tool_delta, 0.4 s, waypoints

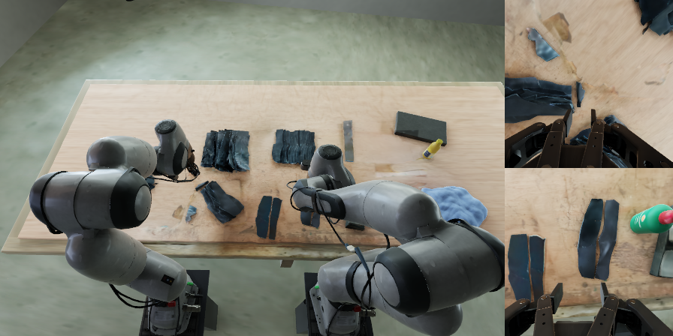R 217 1034 482, -1 100 0, 99 0 -13, 58. L -271 1043 636, 5 99 11, -65 -5 76, 32. Camera 1178, -1 85 53, 100 1 0

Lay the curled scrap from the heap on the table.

done
